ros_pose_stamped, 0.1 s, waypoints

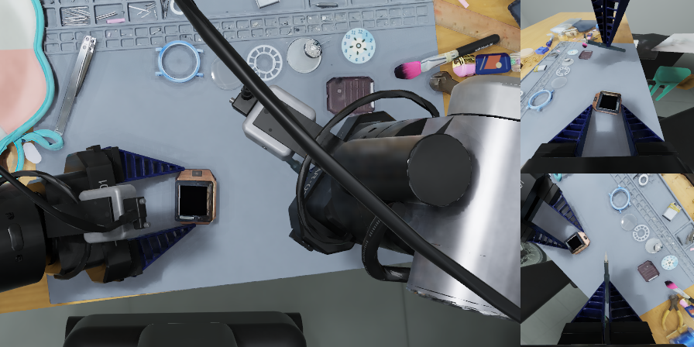R 296 -126 72, 5 22 -97, 83 -55 -8, 8. L 273 -4 12, 17 -86 -49, -98 -19 0, 56. Camera 299 -6 707, 0 -11 -99, 0 -99 11
right_pose: {position: {x: 0.2958, y: -0.1257, z: 0.0721}, orientation: {x: -0.878, y: -0.464, z: -0.076, w: 0.088}}
right_gripper: {position: 0.0076}
left_pose: {position: {x: 0.2732, y: -0.0044, z: 0.0119}, orientation: {x: 0.666, y: -0.547, z: 0.391, w: 0.322}}
left_gripper: {position: 0.0558}

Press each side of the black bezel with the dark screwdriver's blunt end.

right_pose: {position: {x: 0.3017, y: -0.1374, z: 0.0575}, orientation: {x: -0.892, y: -0.449, z: -0.015, w: 0.041}}
right_gripper: {position: 0.0029}
left_pose: {position: {x: 0.2728, y: -0.0046, z: 0.0125}, orientation: {x: 0.666, y: -0.547, z: 0.393, w: 0.322}}
left_gripper: {position: 0.0527}
